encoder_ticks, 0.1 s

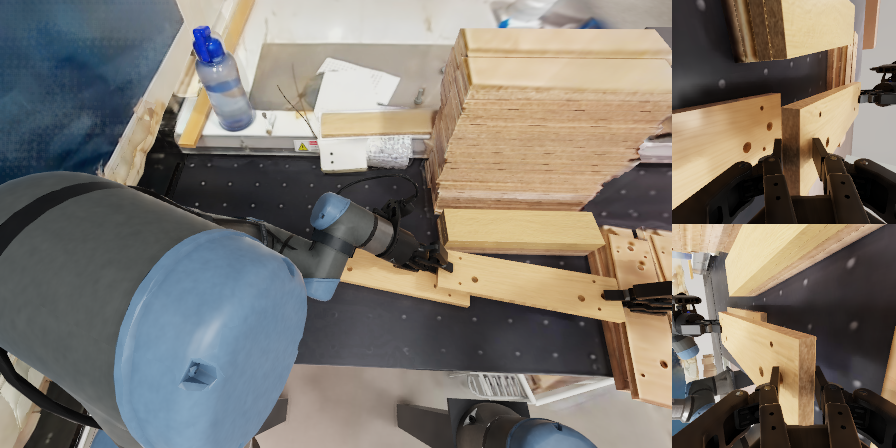R joints -139 -111 -110 -94 131 -58, 280 -557 97, 14 83 -53, -8 -53 -85, 33. L joints -112 -116 -128 -7 34 -24, 334 -213 93, -13 -84 -53, -9 -52 85, 31. Camera 78 4 742, 48 4 -87, 5 -100 -1
470,782,800,974,3542,1385,33,777,734,592,1964,2438,1780,31

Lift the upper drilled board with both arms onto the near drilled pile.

455,764,828,951,3530,1371,0,750,721,612,1986,2453,1741,0
